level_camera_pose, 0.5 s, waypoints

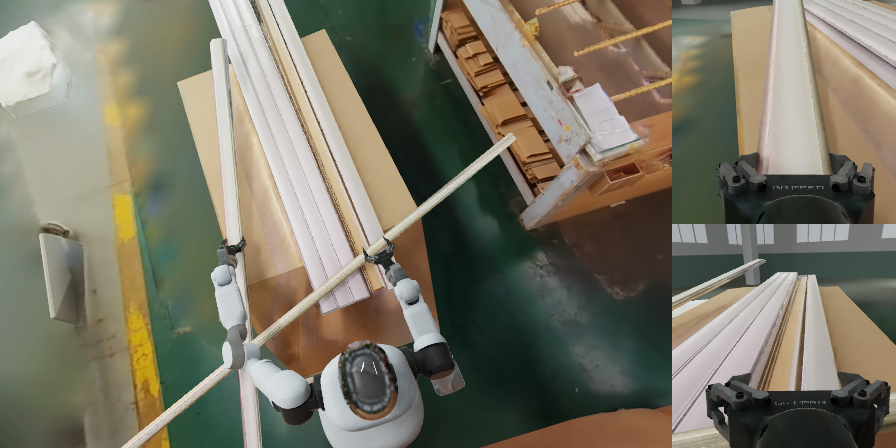R 67 1608 577, -43 31 85, 89 0 45, 102. L -600 1700 645, -12 56 82, 99 0 14, 84. Camera 1750, -6 92 38, 100 6 0
R517902394457531585589500545102 L350925411488556582599500514084

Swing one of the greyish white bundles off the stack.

L350929411478559578596500526043
